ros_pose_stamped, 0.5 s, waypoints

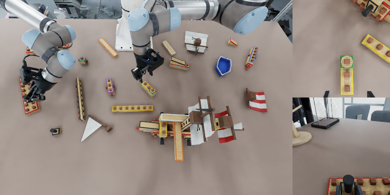R 491 -532 64, 35 -77 -53, -91 -41 0, 31. L 409 57 100, 17 13 -98, 61 -79 0, 68. Camera 803 7 704, -42 7 -91, 6 100 5
right_pose: {position: {x: 0.4907, y: -0.5319, z: 0.0643}, orientation: {x: 0.737, y: -0.474, z: 0.406, w: 0.261}}
right_gripper: {position: 0.0305}
left_pose: {position: {x: 0.4095, y: 0.0572, z: 0.1000}, orientation: {x: -0.942, y: -0.319, z: -0.100, w: 0.035}}
left_gripper: {position: 0.0675}

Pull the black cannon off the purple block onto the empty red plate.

right_pose: {position: {x: 0.4933, y: -0.5377, z: 0.0631}, orientation: {x: 0.739, y: -0.472, z: 0.404, w: 0.262}}
right_gripper: {position: 0.0003}
left_pose: {position: {x: 0.4094, y: 0.0576, z: 0.0996}, orientation: {x: -0.942, y: -0.319, z: -0.101, w: 0.035}}
left_gripper: {position: 0.0673}
